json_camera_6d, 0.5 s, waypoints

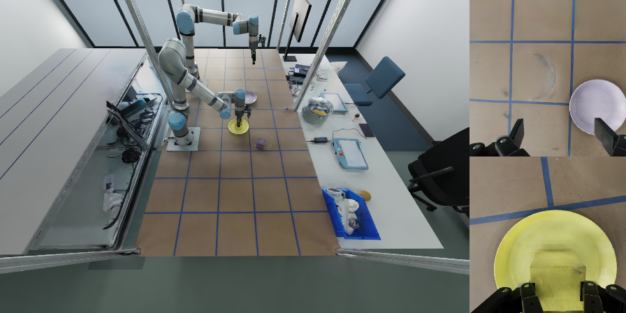R 37 -282 1285, 0 51 86, -13 85 -50, 48. L 167 -857 1339, 10 42 90, 4 91 -42, 87. Camera 1009, 0 -51 -86
{"right": {"position": [0.037, -0.282, 1.285], "rotation": [0.992, 0.110, -0.060, -0.125, 0.855, -0.504], "gripper": 0.048}, "left": {"position": [0.167, -0.857, 1.339], "rotation": [0.995, -0.079, -0.069, 0.043, 0.905, -0.423], "gripper": 0.087}}

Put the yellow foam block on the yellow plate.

{"right": {"position": [0.037, -0.277, 1.293], "rotation": [0.992, 0.111, -0.061, -0.126, 0.854, -0.504], "gripper": 0.087}, "left": {"position": [0.167, -0.857, 1.339], "rotation": [0.995, -0.079, -0.069, 0.043, 0.905, -0.423], "gripper": 0.087}}
